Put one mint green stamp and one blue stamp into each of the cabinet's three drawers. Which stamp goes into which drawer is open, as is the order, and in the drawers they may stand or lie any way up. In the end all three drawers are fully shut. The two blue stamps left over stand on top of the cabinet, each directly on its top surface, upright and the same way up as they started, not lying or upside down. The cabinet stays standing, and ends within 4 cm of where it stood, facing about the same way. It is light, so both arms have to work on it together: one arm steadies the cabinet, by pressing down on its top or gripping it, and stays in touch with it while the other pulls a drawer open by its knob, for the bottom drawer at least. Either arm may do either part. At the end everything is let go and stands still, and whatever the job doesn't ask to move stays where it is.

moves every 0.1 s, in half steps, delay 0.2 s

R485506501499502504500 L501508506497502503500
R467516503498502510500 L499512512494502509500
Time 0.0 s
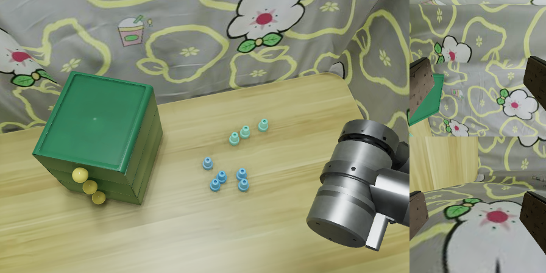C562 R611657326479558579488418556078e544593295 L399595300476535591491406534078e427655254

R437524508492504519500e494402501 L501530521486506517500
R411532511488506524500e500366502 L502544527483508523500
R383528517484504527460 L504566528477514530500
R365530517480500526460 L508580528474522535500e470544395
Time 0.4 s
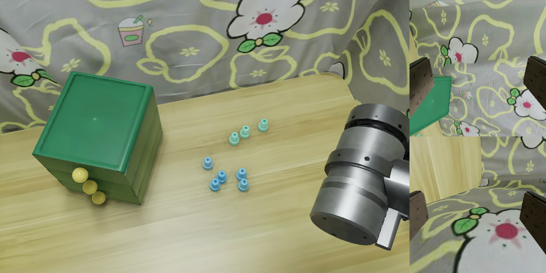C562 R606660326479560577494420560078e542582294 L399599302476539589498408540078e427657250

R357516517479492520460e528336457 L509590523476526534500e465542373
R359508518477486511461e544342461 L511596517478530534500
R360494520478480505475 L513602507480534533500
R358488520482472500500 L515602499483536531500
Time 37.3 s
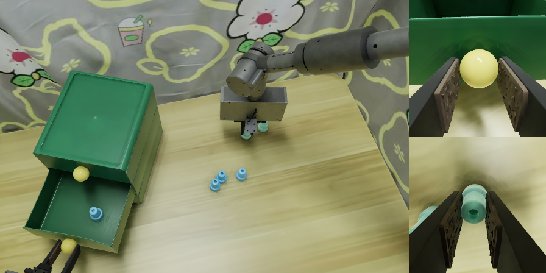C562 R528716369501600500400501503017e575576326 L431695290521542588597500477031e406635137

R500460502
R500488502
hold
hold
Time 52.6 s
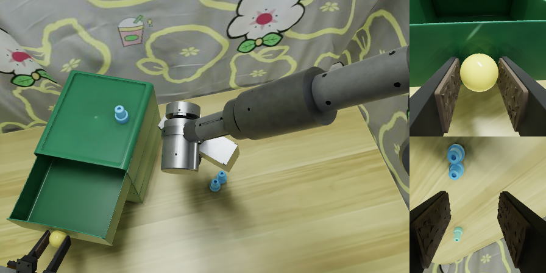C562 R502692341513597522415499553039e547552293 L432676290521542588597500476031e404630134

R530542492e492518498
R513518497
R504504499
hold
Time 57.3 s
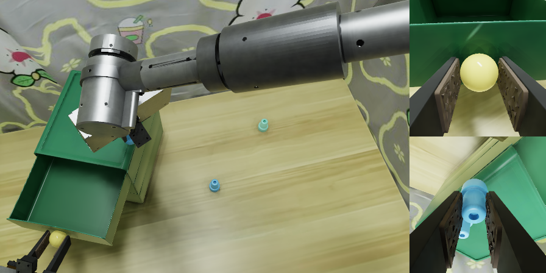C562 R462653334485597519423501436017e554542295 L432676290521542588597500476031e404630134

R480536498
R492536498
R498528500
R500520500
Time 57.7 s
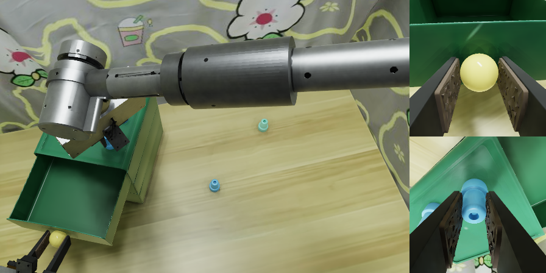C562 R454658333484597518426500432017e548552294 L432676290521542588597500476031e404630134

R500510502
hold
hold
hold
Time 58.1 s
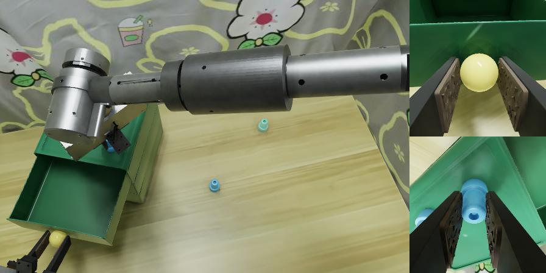C562 R454661334484597518426500432017e547555294 L432676290521542588597500476031e404630134

hold
R500500500500500500514
R500500500500500500514
R500500500500500500508
hold
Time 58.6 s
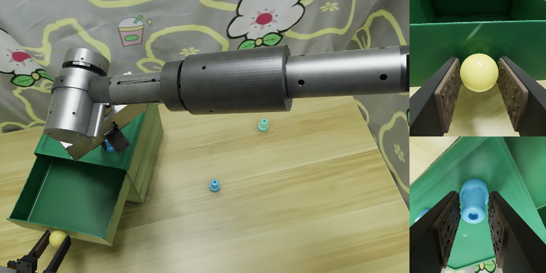C562 R454661334484597518426500432026e547555294 L432676290521542588597500476031e404630134

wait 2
R502482498
R503464497
R507450495
R513444495
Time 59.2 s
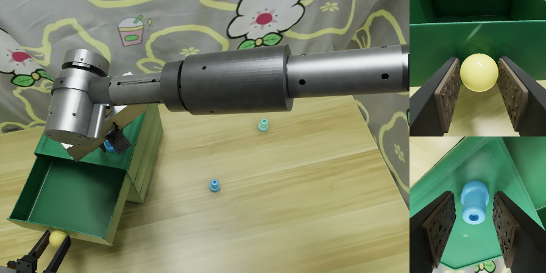C562 R454659333484597518427501432030e548553294 L432676290521542588597500476031e404630134

R538474494498508500509
R559504495496514499509
R585542496495524497500
R599568498491534496500
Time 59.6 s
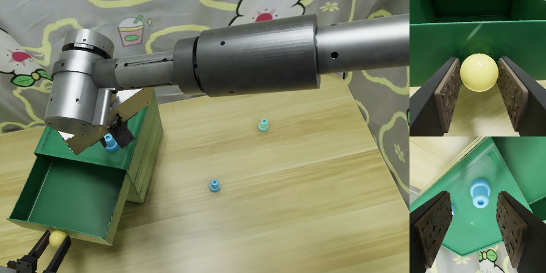C562 R458651332484597518425500434036e551545294 L432676290521542588597500476031e404630134

R597588497487542495500
R590600500485550495500e501516515
R584608502485552495500e493532515
R580612501483552492500
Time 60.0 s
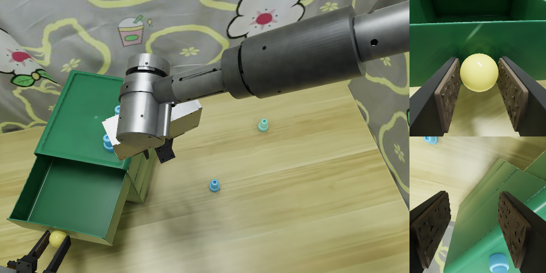C562 R479667332492599513409498459039e557541299 L432676290521542588597500476031e404630134

R580610501485546495500
R580610499487540495500
R567592501491526496500
R557578502494514499500
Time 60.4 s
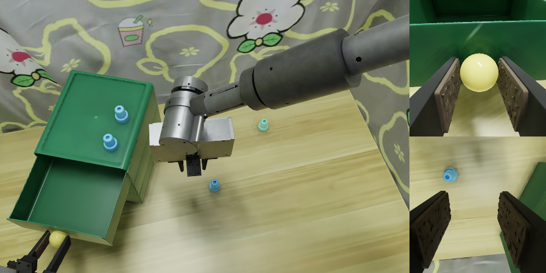C562 R496690332499600504400499494039e557549304 L432676290521542588597500476031e404630134

R539556500498506500500
R525536499e494514501
R513518499
R504504499
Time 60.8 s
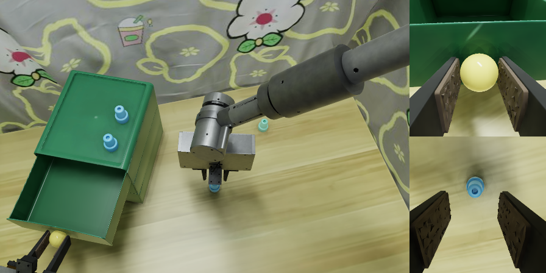C562 R506704332500600500400500505039e558556309 L432676290521542588597500476031e404630134

hold
hold
R498518502
R497536503
R500548500
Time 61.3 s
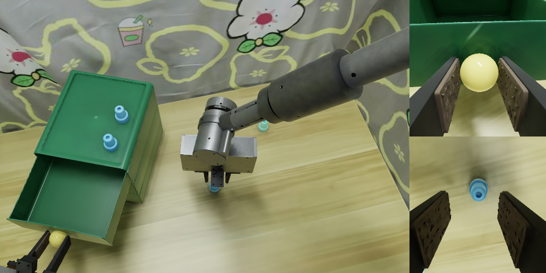C562 R507706332500600500400500504039e557558308 L432676290521542588597500476031e404630134

R502552500
R502544498
R500532498
R500514500500500500470
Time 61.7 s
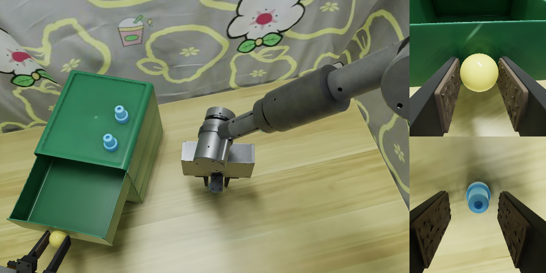C562 R507715332500600500400500505039e555565309 L432676290521542588597500476031e404630134

R500504500500500500470
R500500500500500500487
R500500500500500500493
R500500500500500500493
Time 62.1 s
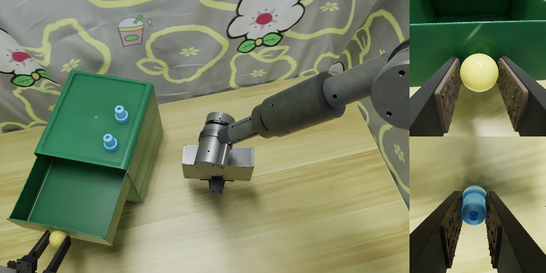C562 R507718332500600500400500505017e555568309 L432676290521542588597500476031e404630134

R500500500500500500493
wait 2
R500478500
R500456500
R498440502
R500434502
R500460502
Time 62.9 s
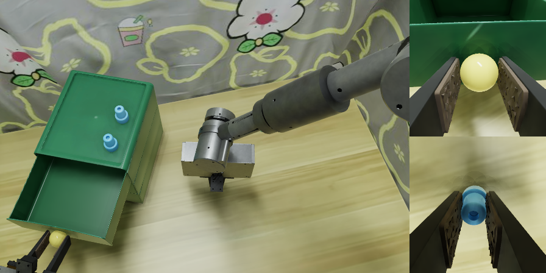C562 R507713332501600500400500504017e556564309 L432676290521542588597500476031e404630134

R499486504
R500498500
hold
hold
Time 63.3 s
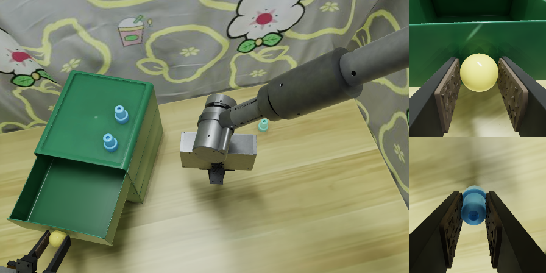C562 R507705333500600501400500504017e557557308 L432676290521542588597500476031e404630134

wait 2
R489486495
R479472491
R459446481502502502490
R443422471
R428404463505504505490
R423396458506508510490
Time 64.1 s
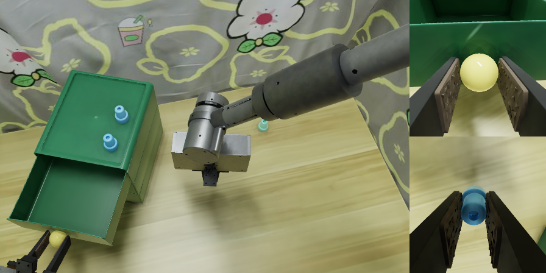C562 R502698329500600501400500505017e556552304 L432676290521542588597500476031e404630134

R417390461508506510490
R418392465508506510490
R411396468508508512490
R407400469508508512490
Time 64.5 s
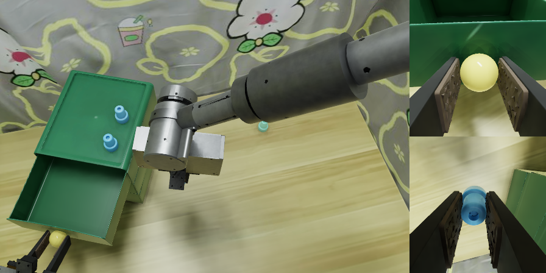C562 R486676321494600505401494510017e553540294 L432676290521542588597500476031e404630134

R401420466508508512490
R397440465508508510490e463510436
R404484464506506508490e453538444
R412518464506506508490
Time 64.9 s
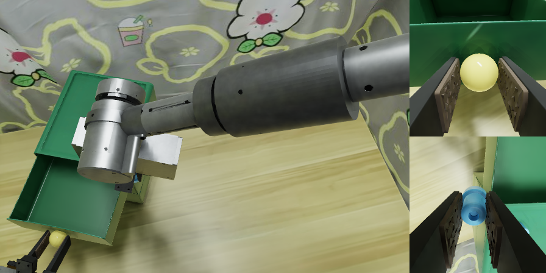C562 R465658315486598511403484516017e550536282 L432676290521542588597500476031e404630134

R428558472503504505490
R444586477
R468584489
R485572495
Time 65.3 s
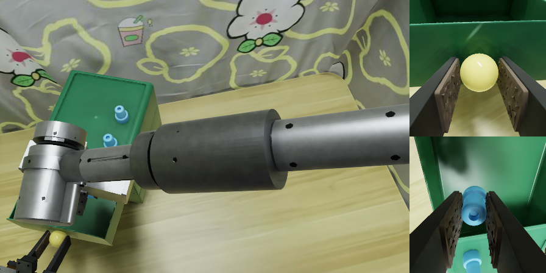C562 R447663308482597515404479519017e540548274 L432676290521542588597500476031e404630134

R494550499
R498532502
R500516502
R500506500e504502511
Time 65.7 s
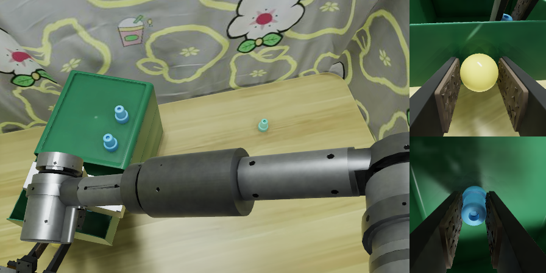C562 R444676307482597515404480519017e536561274 L432676290521542588597500476031e404630134

Re504498511
hold
hold
hold
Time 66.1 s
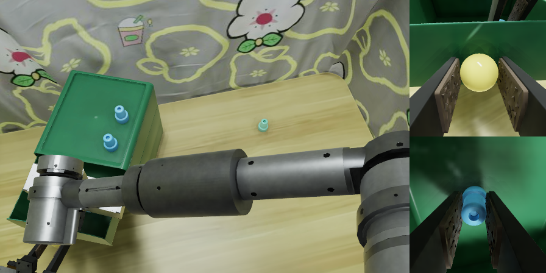C562 R443677307482597515404479519017e536563275 L432676290521542588597500476031e404630134

hold
R500498500500500502514
R500500500500500502514
R500500502500500500508
hold
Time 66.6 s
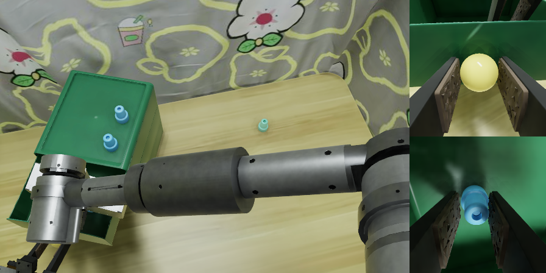C562 R444678307482597515404479519026e537562276 L432676290521542588597500476031e404630134

hold
hold
R502480498
R505462497
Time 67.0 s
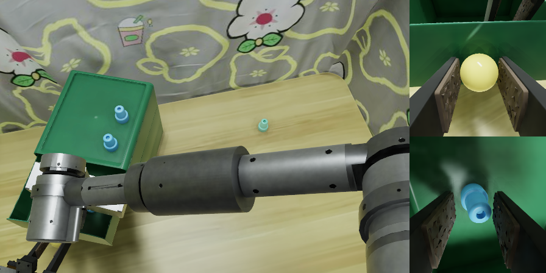C562 R444678308482597515404479519031e537561276 L432676290521542588597500476031e404630134

R510432502
R518412504
R541422526500500500509
R564442543500498498509
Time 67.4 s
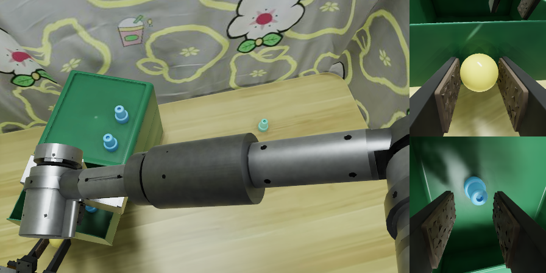C562 R446668307482597515404479519031e539554276 L432676290521542588597500476031e404630134

R589474567497498495500
R605498581495496495500e558452568
R612524585495496493500
R609536582495494493500
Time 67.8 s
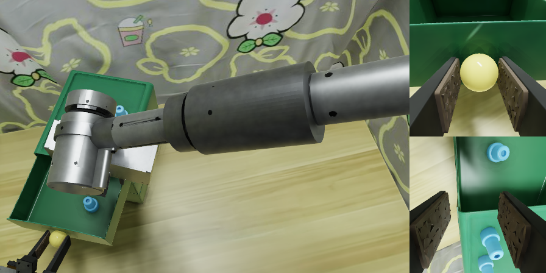C562 R461659317484598513403482517039e548539283 L432676290521542588597500476031e404630134

R608550577494494492500
R607558573494496492500
R607566573494496492500
R605570571494494490500
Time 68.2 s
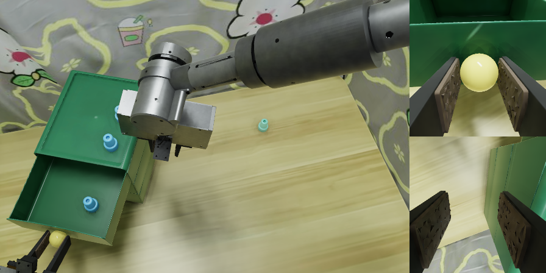C562 R484667334489599509402488513039e559537298 L432676290521542588597500476031e404630134

R603570572494494490500
R601572572495494493500
R602572574495496493500e535546553
R602570574495496493500e536550549
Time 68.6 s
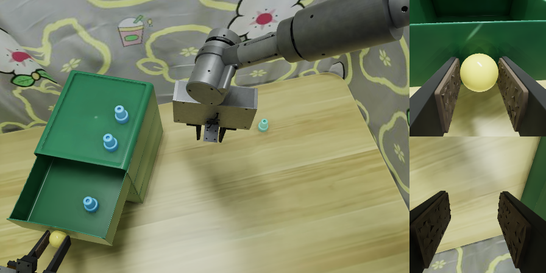C562 R506682348495600504400495508039e567544311 L432676290521542588597500476031e404630134

R598568573495498495500
R598568573495498495500
R586560562
R575552552
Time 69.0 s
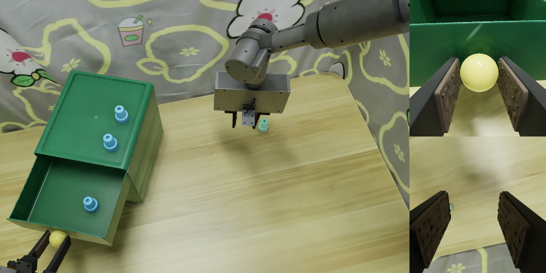C562 R526696364499600500400499505039e575554322 L432676290521542588597500476031e404630134

R551536536
R536524524
R518512512
R503504505
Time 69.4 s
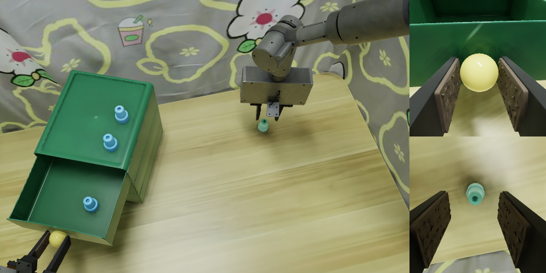C562 R540705374501600500400501505039e583563328 L432676290521542588597500476031e404630134

hold
hold
hold
R500518500
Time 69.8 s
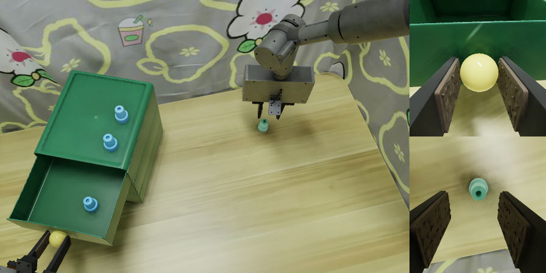C562 R541706375500600500400500505039e583565329 L432676290521542588597500476031e404630134

R500534502
R500548498
R500556498
R500546498
R500532498
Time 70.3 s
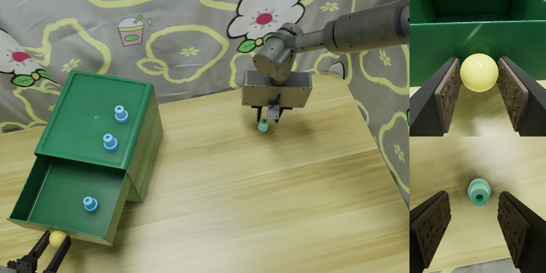C562 R541713376500600500400500505039e582570329 L432676290521542588597500476031e404630134

R500514500500500500470
R498504500500500500470
R498500500500500500487
R500500498500500500493
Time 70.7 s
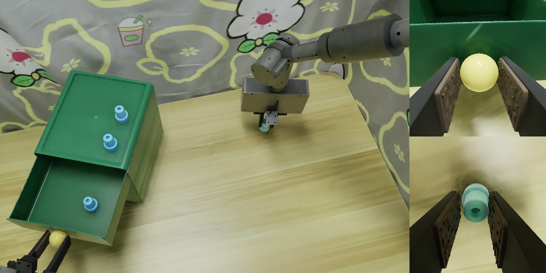C562 R541718376500600500400500505020e582575329 L432676290521542588597500476031e404630134

R500500500500500500493
R500500500500500500493
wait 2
R500478500
R500454500
R497438503
R499432504
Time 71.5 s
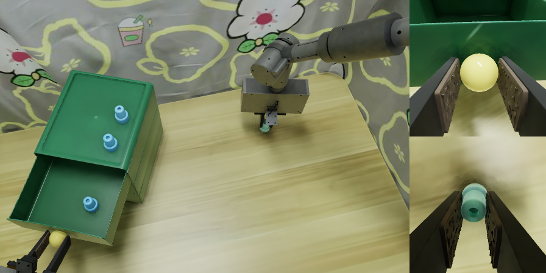C562 R541716375501600500400501504017e582573329 L432676290521542588597500476031e404630134

R500460502
R500488502
hold
hold
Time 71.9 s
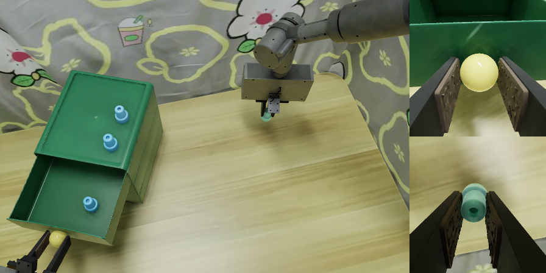C562 R540705377500600501400500504017e583564329 L432676290521542588597500476031e404630134

hold
R488492489
R476482480
R451464464
R431450450
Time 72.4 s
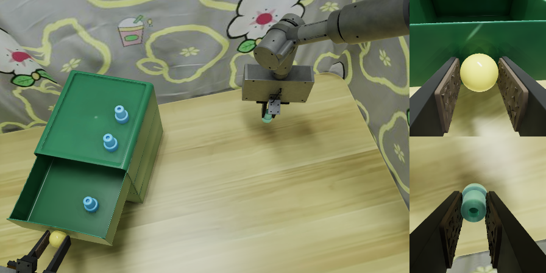C562 R540705375501600500400501505017e582563328 L432676290521542588597500476031e404630134

R414442434501502504490
R407436428503502507490
R404434425503502507490
R404434427503504507490
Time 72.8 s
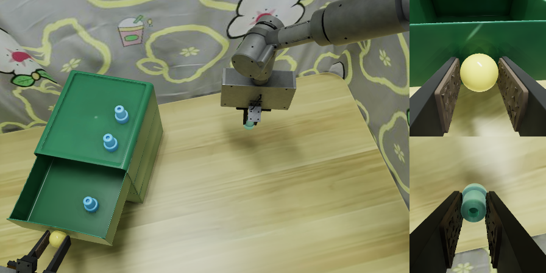C562 R528696365500600500400500506017e576555323 L432676290521542588597500476031e404630134

R404432427502504509490
R406430428502504509490
R405426430502504509490
R403426431502504509490
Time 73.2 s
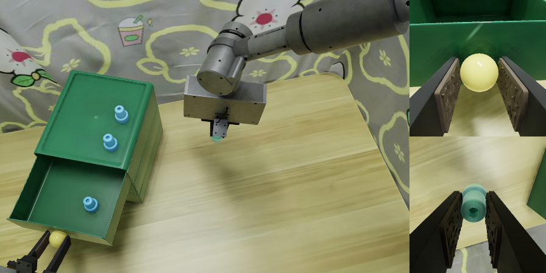C562 R507682350494600502401494509017e568544313 L432676290521542588597500476031e404630134

R405428432502506509490e462466432
R403430429502506509490e460470430
R400438426502504511490
R398446424502504511490
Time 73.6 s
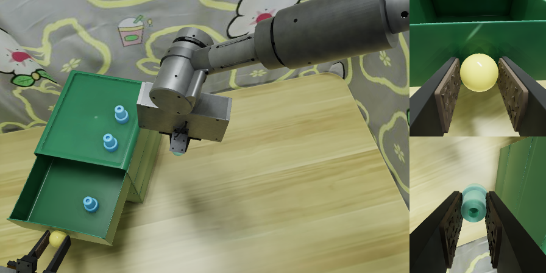C562 R488668335488599503402488514017e561536300 L432676290521542588597500476031e404630134

R398464418502504509490
R396480413503504507490
R399510412501504506490
R403534413501504506490
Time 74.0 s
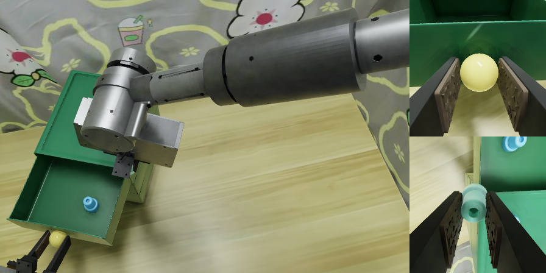C562 R466656320481598506404480518017e553534287 L432676290521542588597500476031e404630134

R424562430
R440582446
R466580470
R485568486
